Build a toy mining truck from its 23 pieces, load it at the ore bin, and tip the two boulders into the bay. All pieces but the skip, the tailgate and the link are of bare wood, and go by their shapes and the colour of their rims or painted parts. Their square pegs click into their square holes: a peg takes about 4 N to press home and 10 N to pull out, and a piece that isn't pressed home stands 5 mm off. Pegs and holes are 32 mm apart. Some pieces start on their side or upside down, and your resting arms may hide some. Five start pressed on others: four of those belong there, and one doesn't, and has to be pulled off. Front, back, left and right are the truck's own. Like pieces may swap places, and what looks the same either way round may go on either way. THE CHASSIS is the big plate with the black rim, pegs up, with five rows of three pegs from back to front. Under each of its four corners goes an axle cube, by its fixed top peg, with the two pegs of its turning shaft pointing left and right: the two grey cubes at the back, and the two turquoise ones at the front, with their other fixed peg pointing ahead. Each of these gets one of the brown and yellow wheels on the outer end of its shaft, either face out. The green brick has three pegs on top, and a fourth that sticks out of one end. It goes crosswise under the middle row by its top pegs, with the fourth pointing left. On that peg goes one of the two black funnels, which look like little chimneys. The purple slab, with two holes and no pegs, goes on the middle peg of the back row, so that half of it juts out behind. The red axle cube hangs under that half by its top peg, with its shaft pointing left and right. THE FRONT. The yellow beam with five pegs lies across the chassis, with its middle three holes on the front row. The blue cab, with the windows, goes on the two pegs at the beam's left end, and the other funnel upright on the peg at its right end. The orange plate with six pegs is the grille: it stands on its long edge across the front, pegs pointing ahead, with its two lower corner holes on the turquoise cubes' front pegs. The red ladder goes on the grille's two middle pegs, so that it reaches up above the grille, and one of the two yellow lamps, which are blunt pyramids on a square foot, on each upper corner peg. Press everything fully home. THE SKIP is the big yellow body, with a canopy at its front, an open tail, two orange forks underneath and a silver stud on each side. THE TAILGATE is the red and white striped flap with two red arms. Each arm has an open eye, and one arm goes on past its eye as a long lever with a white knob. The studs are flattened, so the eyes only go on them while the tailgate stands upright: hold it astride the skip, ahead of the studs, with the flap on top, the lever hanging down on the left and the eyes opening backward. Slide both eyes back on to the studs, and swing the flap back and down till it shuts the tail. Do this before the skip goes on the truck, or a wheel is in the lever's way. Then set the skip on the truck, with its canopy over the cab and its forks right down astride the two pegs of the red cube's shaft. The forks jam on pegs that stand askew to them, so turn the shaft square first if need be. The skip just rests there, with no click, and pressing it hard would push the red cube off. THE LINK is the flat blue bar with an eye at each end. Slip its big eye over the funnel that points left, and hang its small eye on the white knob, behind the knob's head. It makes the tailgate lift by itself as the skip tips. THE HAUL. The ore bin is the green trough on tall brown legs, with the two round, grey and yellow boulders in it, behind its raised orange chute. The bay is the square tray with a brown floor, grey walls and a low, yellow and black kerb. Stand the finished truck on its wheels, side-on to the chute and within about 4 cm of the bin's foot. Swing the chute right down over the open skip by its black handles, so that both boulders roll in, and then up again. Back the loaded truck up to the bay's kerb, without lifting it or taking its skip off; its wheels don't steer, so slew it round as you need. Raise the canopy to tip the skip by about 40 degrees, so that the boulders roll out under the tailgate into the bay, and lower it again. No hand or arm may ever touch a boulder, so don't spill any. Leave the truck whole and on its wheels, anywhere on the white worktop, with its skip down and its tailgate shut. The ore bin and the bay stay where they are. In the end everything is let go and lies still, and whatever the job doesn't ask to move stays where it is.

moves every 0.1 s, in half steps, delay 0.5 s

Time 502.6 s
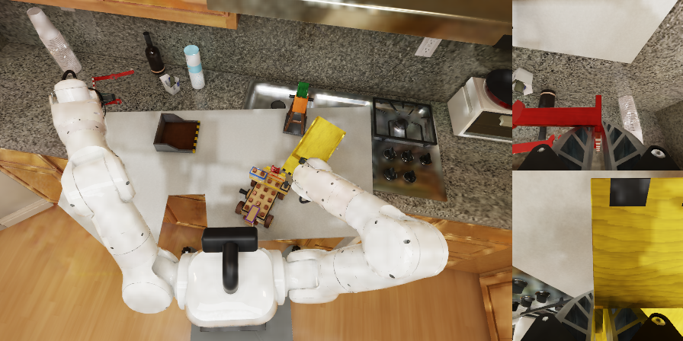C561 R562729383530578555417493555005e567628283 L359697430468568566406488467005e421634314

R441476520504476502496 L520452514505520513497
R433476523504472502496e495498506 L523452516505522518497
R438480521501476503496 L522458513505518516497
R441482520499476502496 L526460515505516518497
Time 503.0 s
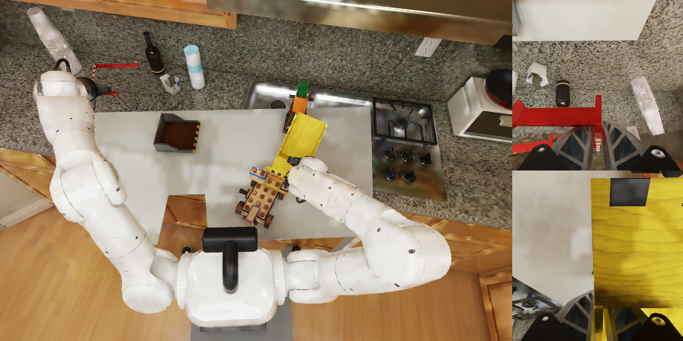C561 R550726386518577561408492538005e568628281 L362685433476564573403482484005e418634312

R432480525501472503496 L532462516503518521497
R438482521501476503496 L530468515502518519497
R438482521500476504496 L531470513502516519497
R431482522497472505496 L536470513503518521497
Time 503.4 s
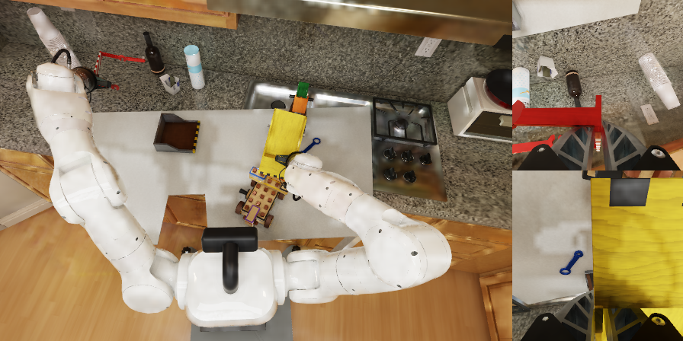C561 R537722389505577563402490520005e568628282 L366676436481560578404471498005e419633311

R441484520498476504496 L536474513504516520497
R440484522498476504496 L535482511501514521497
R430484524497472505496 L541484511501514525497
R440484522497476505496 L537484511501512521497
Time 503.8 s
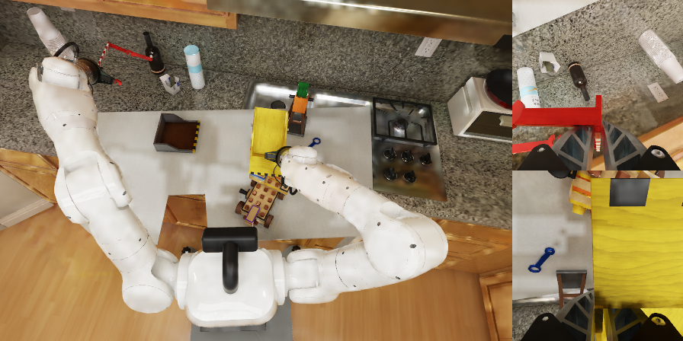C561 R525720392493578562401489502005e568628286 L372669439482556581410458509005e422632310

R438486521496476507496 L539488511501512521497
R429486521496474507496 L546488511501514525497
R440486522496478507496 L542490510501512521497
R440486522495476506496 L540494509501510521497
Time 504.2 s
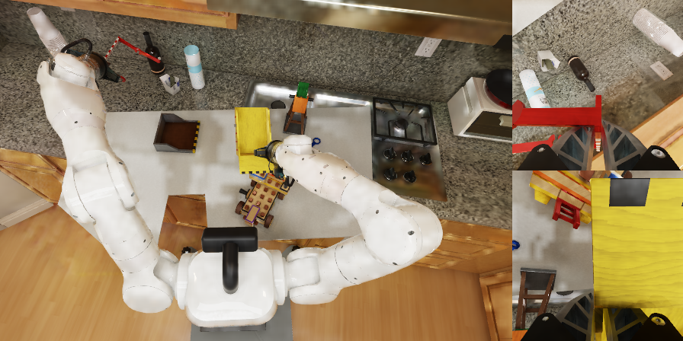C561 R512719395479580556402486484005e568629292 L379664442483552584419444518005e427631310

R431486522494474508496 L547494510500512527497
R440486522496478507496 L543496508500512522497
R440488522496478509496 L543498508500510522497e523498494
R431488522492474512496 L550500507500510527497
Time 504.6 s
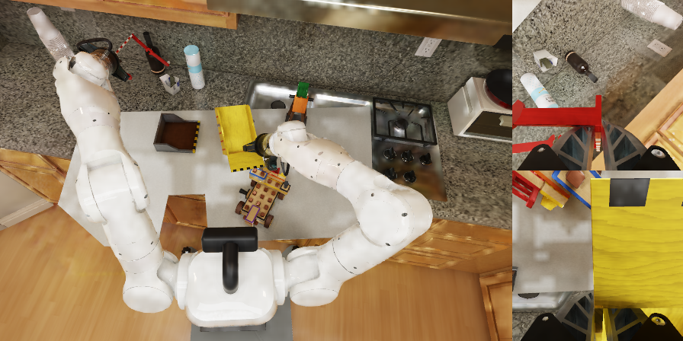C561 R500717398467581548407481468005e567631301 L388661444483548586432431525005e433629309

R442488518493480510496 L552500508501512521497
R443488521493480510496e469520549 L548502506500512522497
R429488521491472513496e461528561 L554506504499512529497
R447490521495480511496 L549504504500508522497
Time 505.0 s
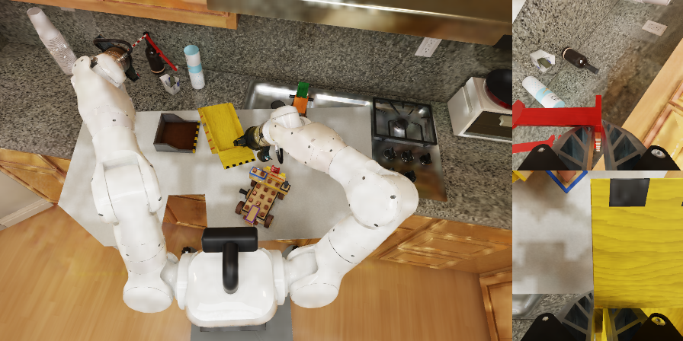C561 R489717401456582537415475453005e564634311 L396659446482545587447421530005e440629309

R456490521494484513496 L548508502500508522497
R446490516489476517496 L557510501499512529497e529500486
R459494515493484514496 L548508502499510520497e512496486
R492492512491488513496e480522526 L550510498500508518497
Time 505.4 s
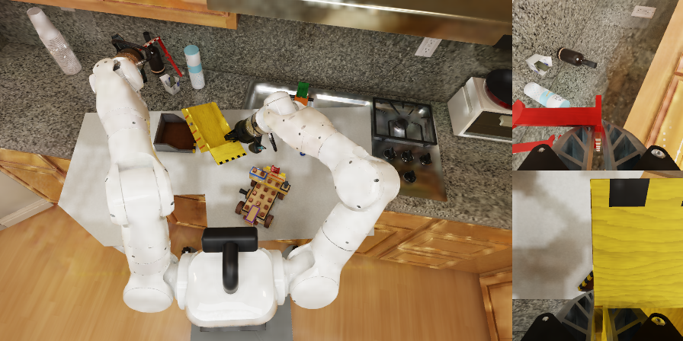C561 R476716404445581522426466442005e560638322 L406659447481541589465412533005e446629307

R509492500488482516496e485526526 L560510496502510528497
R515502505490488511496 L556514499500510522496e514498485
R503498517497496505496 L550518493499510520497e500492482
R492490521 L561514490502512523497
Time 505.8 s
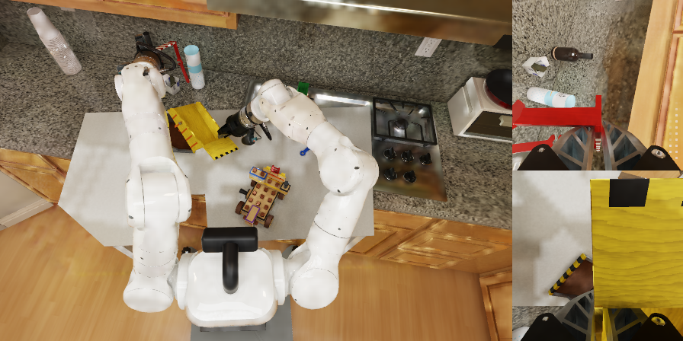C561 R467716406436577507439456435005e555646332 L417661447481538590485408536005e455629305

R490492520e470500507 L563516491501510521497
R493492510e471492499 L554520486501510521497e508496479
R497492505 L556518481501510525497e502492474
R498488504 L565522481501512521497
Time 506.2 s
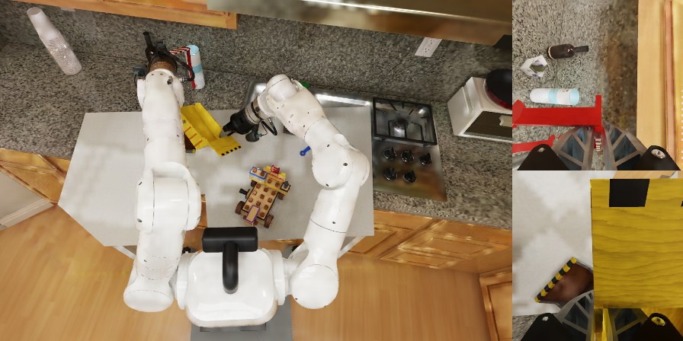C561 R469717407431572496448446433005e552651337 L428663447480535592503407536005e459630302

R495490502 L563522475501512521497
R493490501 L557522466503510521497e510496467
R496492500e480488495 L561522463503510521497e499492466
R496494500e478486494 L541516476499508511497
